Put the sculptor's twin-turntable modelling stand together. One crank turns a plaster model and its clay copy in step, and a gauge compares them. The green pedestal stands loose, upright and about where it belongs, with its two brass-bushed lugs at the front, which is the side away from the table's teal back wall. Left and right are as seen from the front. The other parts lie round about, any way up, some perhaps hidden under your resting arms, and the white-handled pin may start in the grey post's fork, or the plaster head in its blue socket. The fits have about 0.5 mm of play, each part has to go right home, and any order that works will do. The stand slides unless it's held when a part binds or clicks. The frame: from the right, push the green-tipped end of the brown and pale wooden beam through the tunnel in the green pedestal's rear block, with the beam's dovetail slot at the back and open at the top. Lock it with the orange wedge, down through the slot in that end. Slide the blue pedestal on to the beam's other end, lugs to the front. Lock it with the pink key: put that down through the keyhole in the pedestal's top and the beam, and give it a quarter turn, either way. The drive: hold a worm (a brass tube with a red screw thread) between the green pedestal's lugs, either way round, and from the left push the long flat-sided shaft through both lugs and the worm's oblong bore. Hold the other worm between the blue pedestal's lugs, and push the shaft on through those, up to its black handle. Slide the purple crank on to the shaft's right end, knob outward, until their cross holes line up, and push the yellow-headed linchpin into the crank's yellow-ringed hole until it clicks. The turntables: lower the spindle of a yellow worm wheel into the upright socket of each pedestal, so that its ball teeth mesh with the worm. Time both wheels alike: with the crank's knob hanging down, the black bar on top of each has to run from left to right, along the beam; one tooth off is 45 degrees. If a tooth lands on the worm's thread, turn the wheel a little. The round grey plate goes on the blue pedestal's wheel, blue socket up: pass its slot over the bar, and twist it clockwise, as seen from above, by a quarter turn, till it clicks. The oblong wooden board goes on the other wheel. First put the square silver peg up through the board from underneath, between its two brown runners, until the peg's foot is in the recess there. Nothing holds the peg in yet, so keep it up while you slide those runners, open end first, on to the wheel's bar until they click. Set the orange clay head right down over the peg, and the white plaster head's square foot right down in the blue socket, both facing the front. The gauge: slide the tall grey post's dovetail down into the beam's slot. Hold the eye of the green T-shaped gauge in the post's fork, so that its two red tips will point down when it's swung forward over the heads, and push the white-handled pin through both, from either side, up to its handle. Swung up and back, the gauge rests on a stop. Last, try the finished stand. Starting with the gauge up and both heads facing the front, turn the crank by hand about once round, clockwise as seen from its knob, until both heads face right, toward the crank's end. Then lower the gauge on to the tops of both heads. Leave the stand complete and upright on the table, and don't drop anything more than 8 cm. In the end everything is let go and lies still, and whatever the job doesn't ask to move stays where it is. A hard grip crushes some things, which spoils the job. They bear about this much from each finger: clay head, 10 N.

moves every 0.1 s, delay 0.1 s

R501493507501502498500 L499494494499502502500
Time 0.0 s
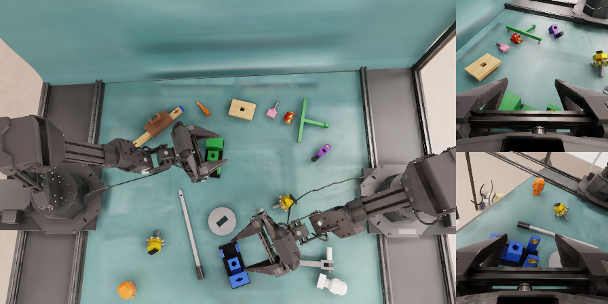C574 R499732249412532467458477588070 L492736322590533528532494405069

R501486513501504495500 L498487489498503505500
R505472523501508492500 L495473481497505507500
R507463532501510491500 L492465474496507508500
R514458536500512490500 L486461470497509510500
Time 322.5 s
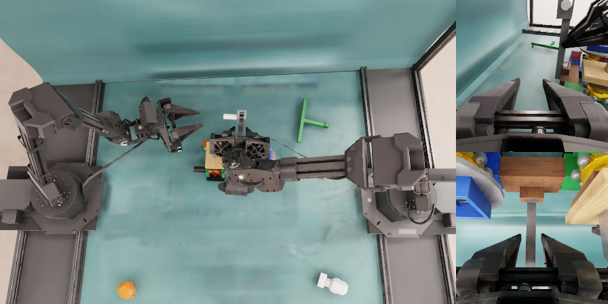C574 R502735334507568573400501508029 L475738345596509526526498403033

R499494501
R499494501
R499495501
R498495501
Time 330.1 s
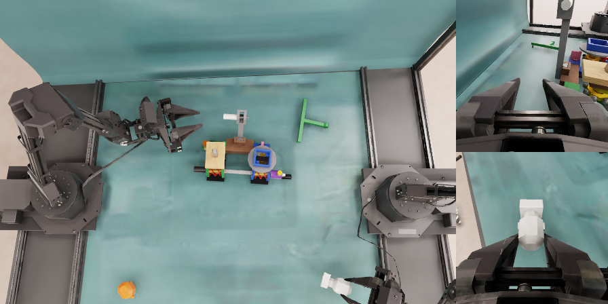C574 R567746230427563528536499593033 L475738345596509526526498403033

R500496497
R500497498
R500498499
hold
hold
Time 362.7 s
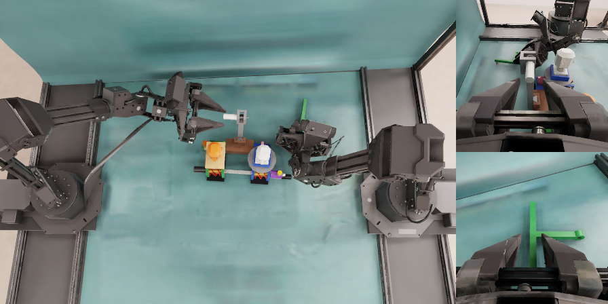C574 R550753346511547588597514481028 L494717336597524491493494400033

R500510497500500500491 L510495503502500498489
R500505499500500500491 L506495504502500498489
R499501500500500500495 L504494504501500498494
L503493503
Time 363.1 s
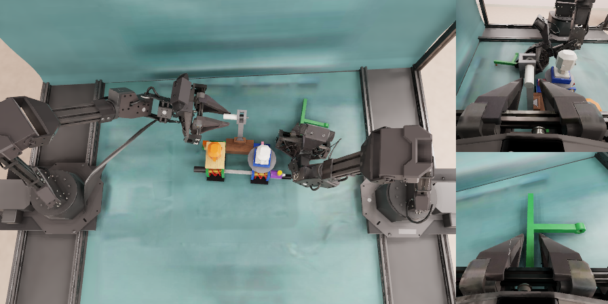C574 R550756345511547588597513481020 L496718336597524492493494400023

L503492503
L502493503
L502494502
L501496502
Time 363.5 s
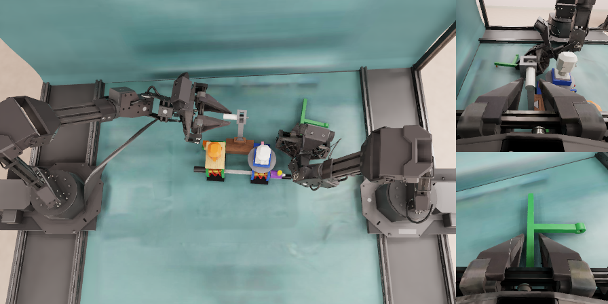C574 R550756345511547588597513481020 L497717336597523492493495400023

R500500499500500501480 L500497502501500500478
R500500499500500500480 L500498500501500500478
R500500500500500500492 L500499500500500500489
R500500500500500500492 L499498501500499500489
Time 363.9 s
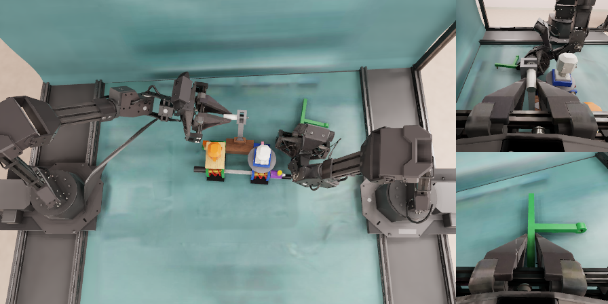C574 R550756345511547588597513481009 L497716336597523492492495400012

R500500500500500500492 L500498500500500500489
R500492502
R500484504
R500485504
R501484505
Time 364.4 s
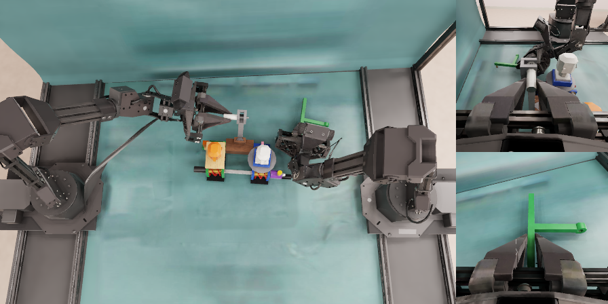C574 R550754345510547588597513482009 L497716336597523491492495400012

R502483505
R502482506
R503485505
R502487505
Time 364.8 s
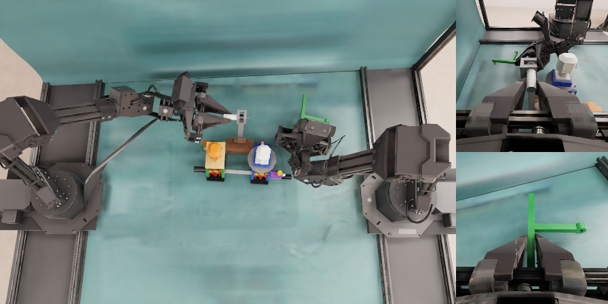C574 R549750346510547588597513482009 L497716336597523491492495400012

R502488505
R503488505
R503487505
R503489504
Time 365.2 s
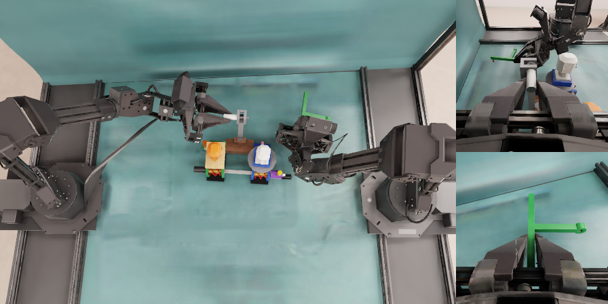C574 R549747347510547588597513482009 L497716336597523491492495400012

R502492503
R502494503
R502495503
R502495503
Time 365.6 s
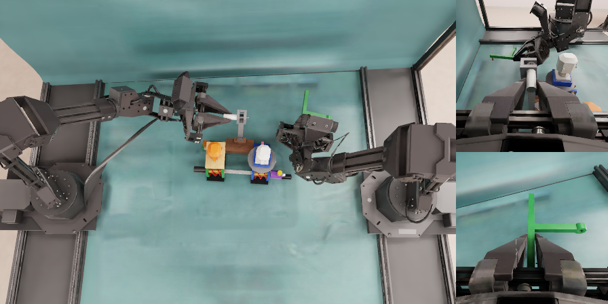C574 R550746347510547588597513482009 L497716336597523491492495400012

R502496503
R502496503
R502497502
R501498501
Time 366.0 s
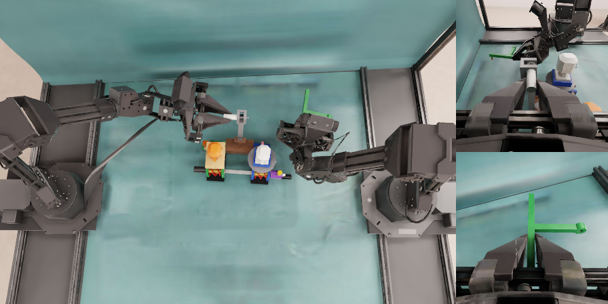C574 R550745348510547588597514481009 L497716336597523491492495400012

hold
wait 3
R497499498494505505492 L498500501
R493497497488511511492 L496500501
R479490492479516521492 L494500501
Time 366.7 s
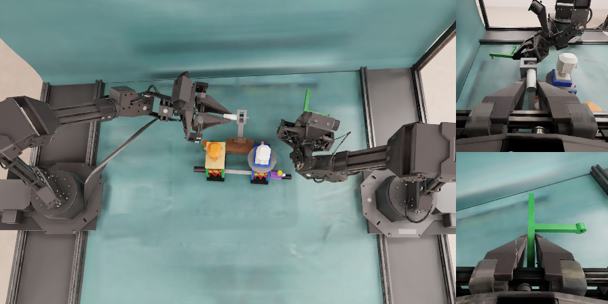C574 R550744347513552584595516475009 L497716336597523491492496400012

R467483488473518529492 L492501501
R452471486471514536492 L490503501
R444461485473511539492 L488505501
R442450493481504540492 L487506501
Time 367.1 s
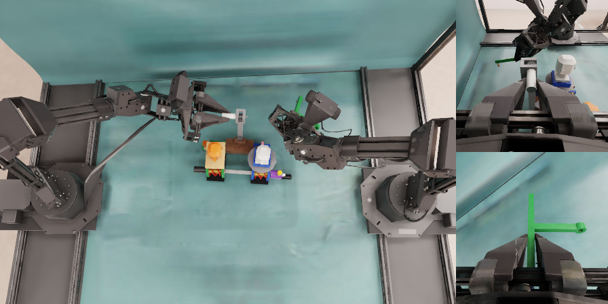C574 R537736343501579561579537450009 L496715336597522491492496400012

R444443501488500539492 L487505501
R452437511497496537492 L487505502
R459433518503494535492 L487505501
R466428522510492533492 L490505501
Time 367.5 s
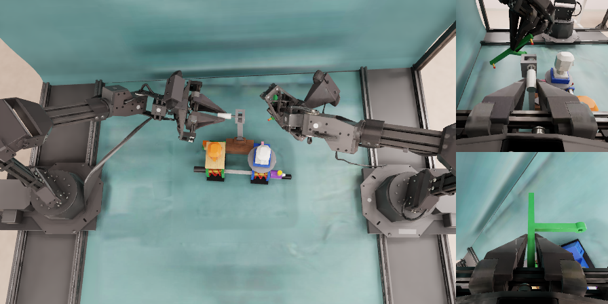C574 R524720345471579554561559448009 L493715336597522491491497400012

R472424524515490532492 L493505501
R479422519520486530492 L495505501
R485421514523482529492 L495505501
R492435499524477523492 L495505501
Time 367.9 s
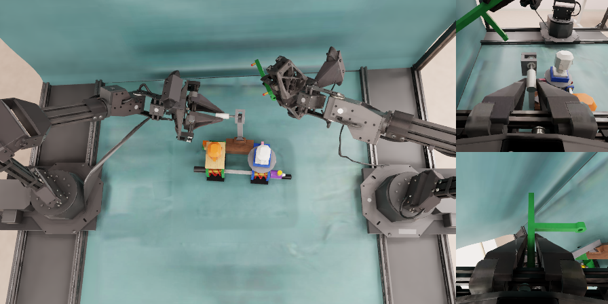C574 R516691353435546560538588472009 L492715336597522491492496400012

R496446487524473518492 L496504501
R496463481520477512492 L498505500
R497480479512481506492 L499503499
R499495482505486500492 L500503499
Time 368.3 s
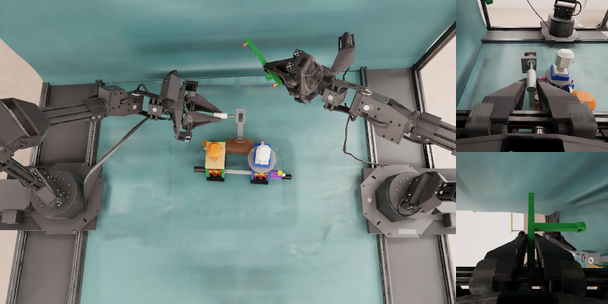C574 R516677349417522551526597500009 L491715337597522491492496400012

R501497471509478498492
R505506459510470495492
R508515450507466493492
R510527450499466491492
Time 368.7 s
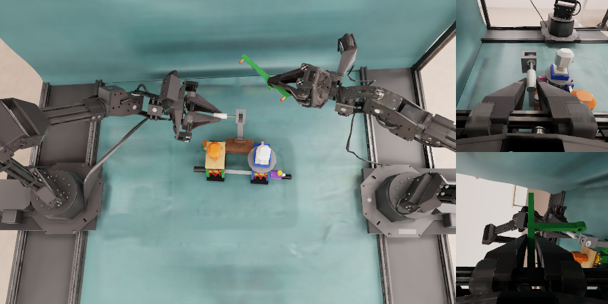C574 R517678338407521529526595516009 L491715337597522491492495400012

R511533452493466490492
R506530463485469492492
R500526472478471495492
R487513495473477503492
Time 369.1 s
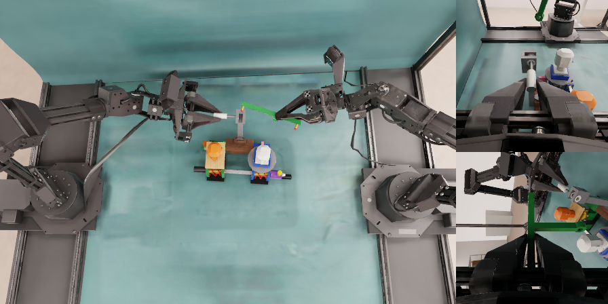C574 R521689322406532489530594519009 L491715337597522491492495400012

R476498514472483511492
R472490530473490517492
R474487538474494521492
R480489539479496520492
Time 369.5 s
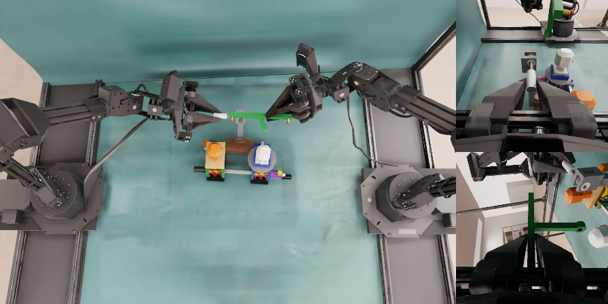C574 R514691328408511462517598489009 L491716337597522491492495400012

R486490538483498519492
R488493529488499515492
R490495522492500512492
R488498514496500508492
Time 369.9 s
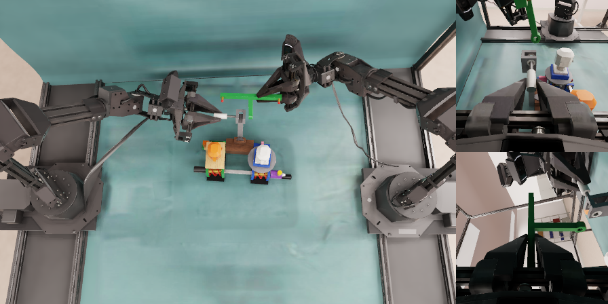C574 R510691338409491460502596473009 L491716337597523491492495400012

R486500507498500506492
R489502504500500505492
R492503500500500504492
R495500499500500504492
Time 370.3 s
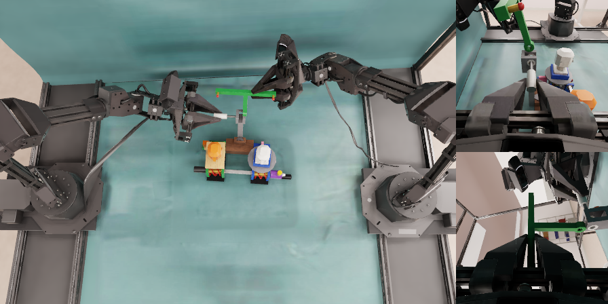C574 R508693340409489461500596472009 L491716337597523491492495400012

R496498499500499503492
R496498499
R497497499
R497498499 L500498501
R497497499 L500498501
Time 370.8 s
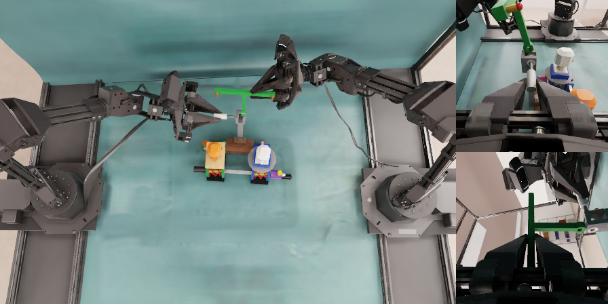C574 R507694340409488462499596472009 L491716337597523491492495400012

R497497499
R497497499
R499497499
R500498500
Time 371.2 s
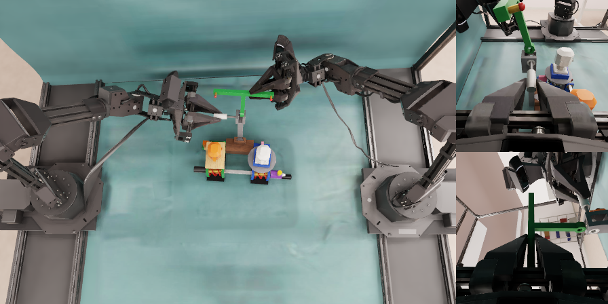C574 R507694340409487461498596472009 L491716337597523491492495400012

R500498502
R500498502
R500498501
hold
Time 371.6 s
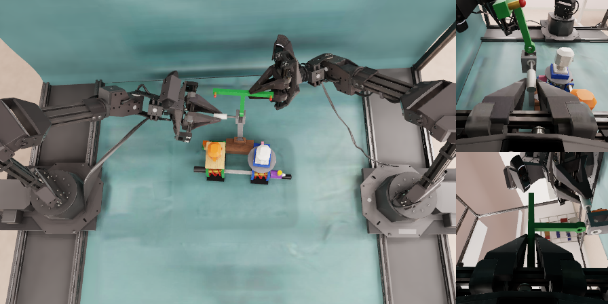C574 R506693340409486461497596472009 L491716337597523491492495400012

hold
L499499500
L498499501
R499501500 L498498501
R498501499 L498498500
R497501498501500499492 L498498501
R496502497501499498492 L498498501
R497502497 L498498501
R498500497 L499498500
R498500497
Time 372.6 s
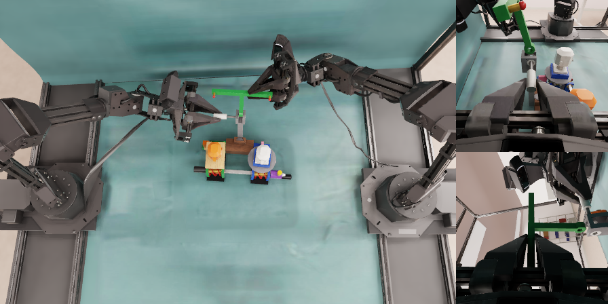C574 R506693340409487460498596473009 L491716337597523491492495400012

R498501497 L499498501
R499500498
R499501498
hold
hold
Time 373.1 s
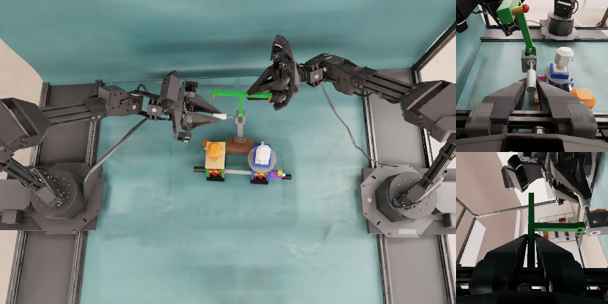C574 R505694339409488460499596473009 L491716337597523491492495400012

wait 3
R500501500
R500503500
R500503500
R500504500
R500505500
R501505500
R501504499
R501504499
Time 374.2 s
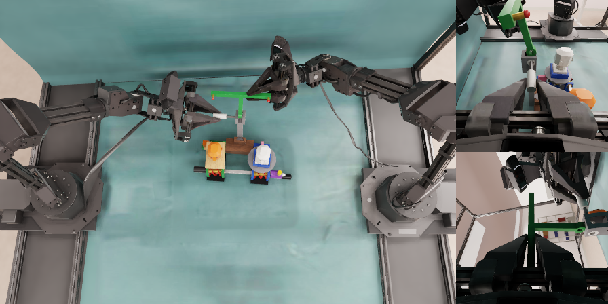C574 R505694339409488460499596473009 L490716337597523491492495400012

R501504499
R501504499
R501503499
R501504499
R501503500
R501502500
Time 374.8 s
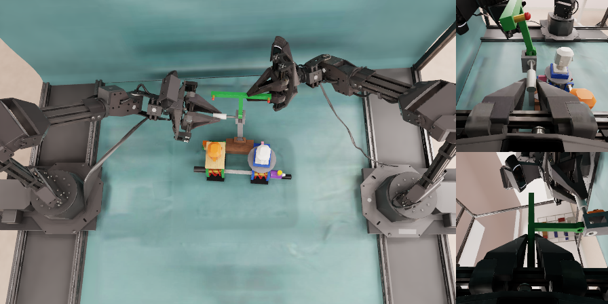C574 R505695339409488460499596473009 L490716337597523491492495400012

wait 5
R500502500
R500504500
R500506500
R500506500
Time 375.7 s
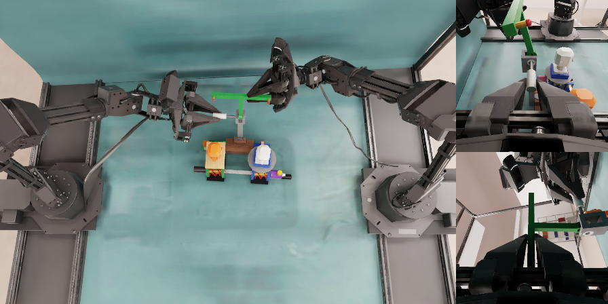C574 R505696339409488460499596473009 L490716337597523491492495400012

R500506500
R500506500501500500492
R500504500
R500502499
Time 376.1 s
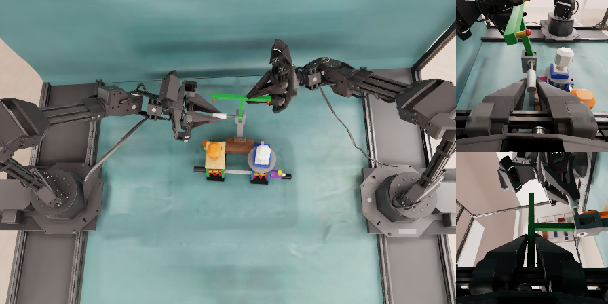C574 R505698339409488460499596473009 L490716337597523491492495400012

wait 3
L500501499
L501501499500500499490
L501501499500500498490
L501501500499500497490
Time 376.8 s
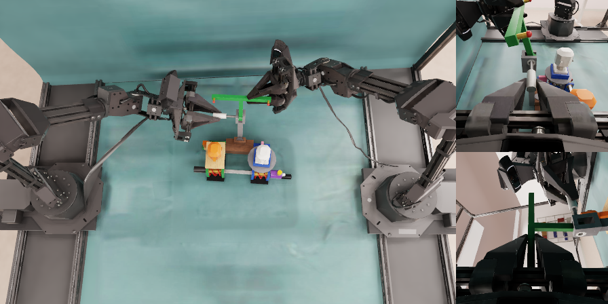C574 R505698339409488460499596474009 L490715337597522492492495400012

L501504498
L501507498500500499490
L502508498
L502508498499500499490
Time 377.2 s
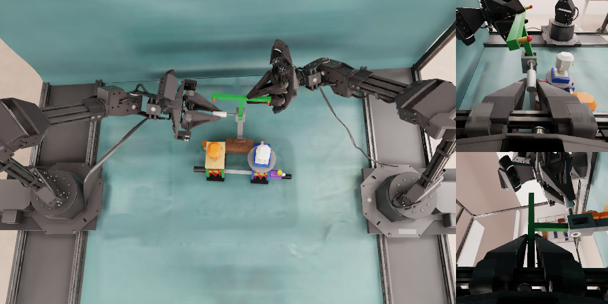C574 R505698339409488460499596474009 L491714337598518492493496400012

L504508497
L505507497
L507507497
L508506497
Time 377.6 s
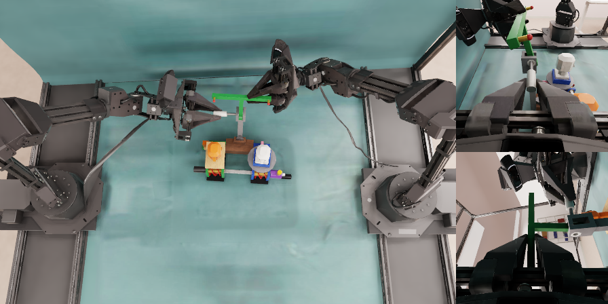C574 R506698339409488460499596474009 L491714338598517493494496400012

L507507497
L507506497
L506506497
L506506497
L506506497
L506506497
L506506497
L506506497
L506506497
L506506497
L506506497
L506506497
L506506497
L504507497
L502507497
L499507497
L497508497
L498508498
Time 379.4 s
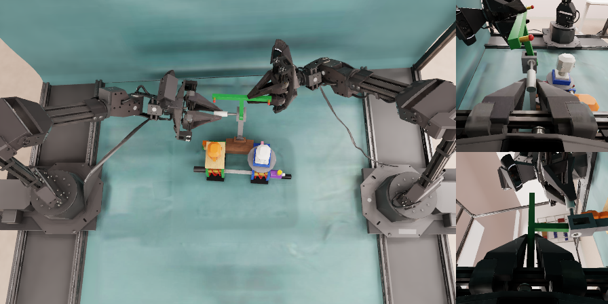C574 R506698339409488460499596474009 L491714337598516493494495400012

L499508497
L500506498
R501499502 L500506498
R501499502 L500506498
R501499502 L500506498
R501499502 L500506498
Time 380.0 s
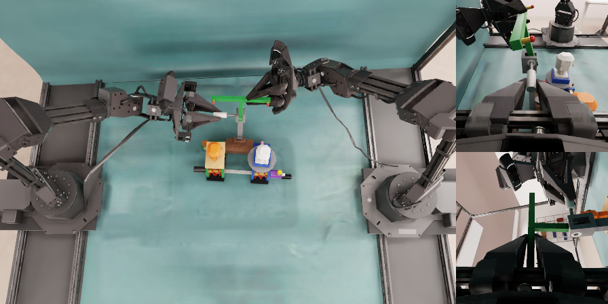C574 R505699338409489460500597474009 L491715337598517493493495400012

R501499502 L500505498
R501499502 L500506498
R501499503 L499504498
R501500503 L500502499
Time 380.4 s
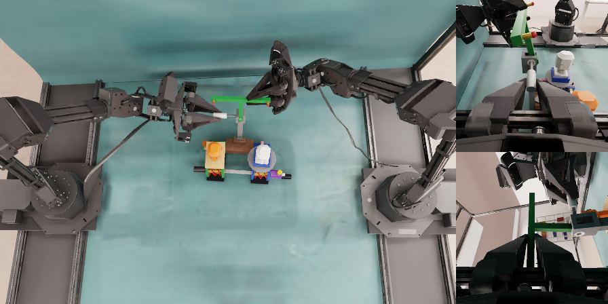C574 R505698338409488459499597474009 L491716337598517492493495400012

R501500503
R501500503
R501500503
R501500502
hold
R501500502
R501500503
R501500504
R501500504
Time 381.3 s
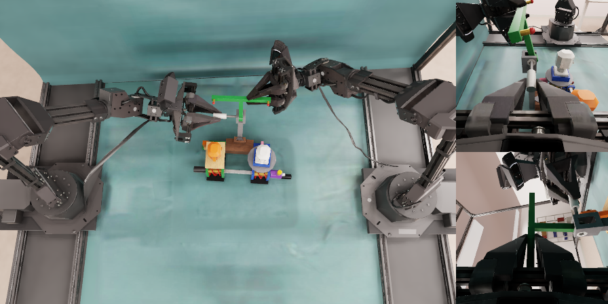C574 R505698338409488459499596474009 L491716337598518492493495400012

R500499503
R500499502
R500499501
R500499501
R500499501
R499499502
hold
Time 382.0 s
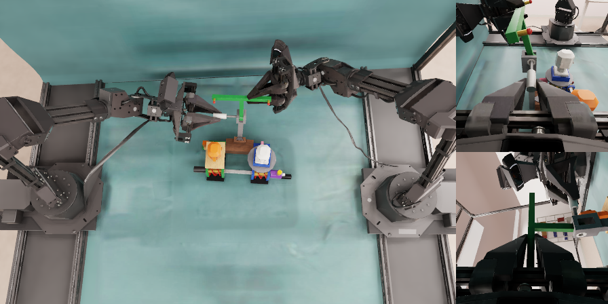C574 R505698339409488459499596473009 L491716337598518492493495400012

hold
hold
hold
hold
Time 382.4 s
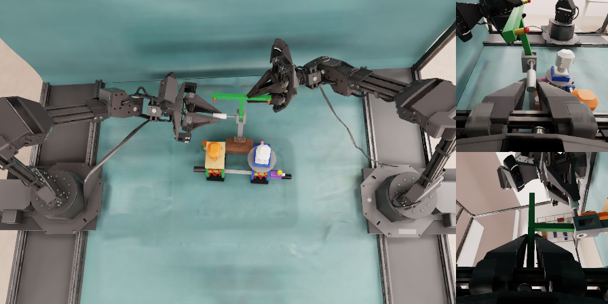C574 R505698340409488460499596474009 L491717337598518492493495400012

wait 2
L501500500
L502499500
L503499500
L504499500
L505498500
L505499501
L505498500
L505498500
L504498500
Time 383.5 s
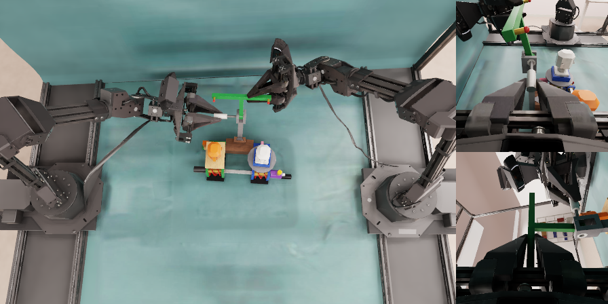C574 R505698340409488460499596474009 L491717337598518492493495400012

L504499500
L504498500
L503499500
L502499500
hold
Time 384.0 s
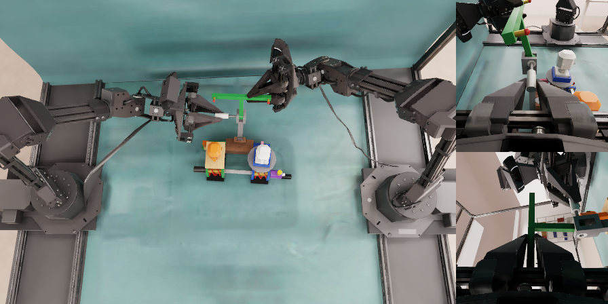C574 R505698340409488460499596474009 L492717337598518493493495400012

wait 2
L502499499
L503499499
L504499499
L504499500
L506498499
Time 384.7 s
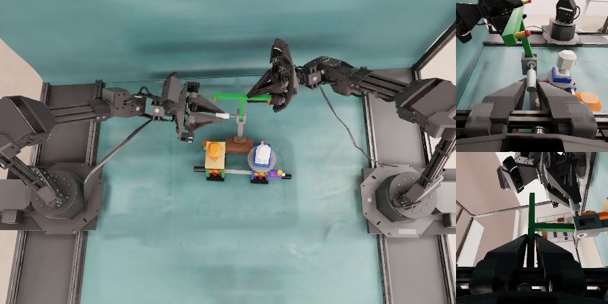C574 R506698340409488460499596474009 L492717337598518493493496400012

L506499499
L507499498
R499499498 L507499496
R498499497 L506498496
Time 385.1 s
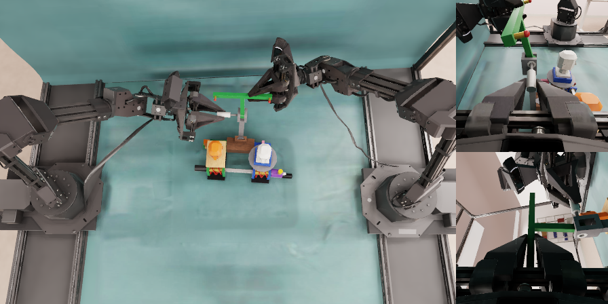C574 R506698340409488460499596474009 L493717338598518493494496400012

R498500496 L506499496
R497499496 L505499495
R497499496 L505499495
R497499495 L505499495
R497499495 L505498495
R497499495 L505498495
R497499495 L505499494
R497499495 L505499494
R497499495 L504499495
R497499495 L504499495
R497499495 L504499495
R497499495 L504499495
R497499495500500500518 L504499495
R497499495500500500518 L504499495
